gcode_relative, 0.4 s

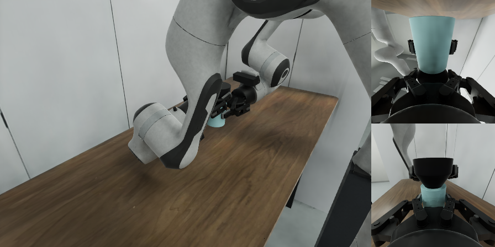R 480 16 105, 23 96 -16, 97 -24 0, 59. L 481 15 177, -23 -91 34, 97 -24 0, 85. Camera 129 636 447, 54 -69 -48, -79 -61 -1

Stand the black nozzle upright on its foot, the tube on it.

T1 G91 G1 X1.1 Y-3.1 Z-0.1 A-0.4 B-1.9 C-0.1 S19.2
T2 G91 G1 X-1.4 Y-3.0 Z0.2 A-0.3 B-1.9 C0.2 S41.0
